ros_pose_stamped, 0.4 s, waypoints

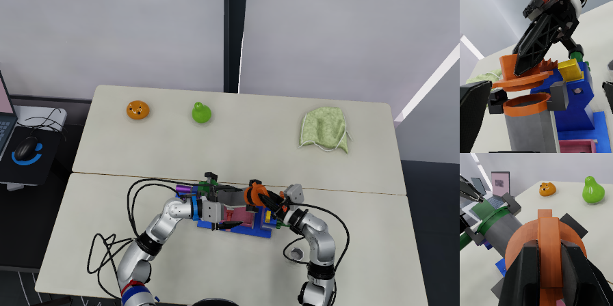R 381 -93 225, 61 78 -14, 71 -62 -34, 13. L 335 -28 243, 18 -96 -23, -88 -5 -48, 81. Camera 39 -18 1109, 47 3 -88, 6 -100 0
right_pose: {position: {x: 0.3814, y: -0.0928, z: 0.2252}, orientation: {x: -0.727, y: -0.209, z: -0.529, w: 0.385}}
right_gripper: {position: 0.0129}
left_pose: {position: {x: 0.3351, y: -0.0284, z: 0.2432}, orientation: {x: 0.457, y: -0.638, z: 0.562, w: 0.261}}
left_gripper: {position: 0.0812}

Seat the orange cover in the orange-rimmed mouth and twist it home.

right_pose: {position: {x: 0.3807, y: -0.0902, z: 0.2241}, orientation: {x: -0.725, y: -0.210, z: -0.530, w: 0.387}}
right_gripper: {position: 0.0000}
left_pose: {position: {x: 0.3351, y: -0.0282, z: 0.2431}, orientation: {x: 0.459, y: -0.639, z: 0.560, w: 0.259}}
left_gripper: {position: 0.0814}
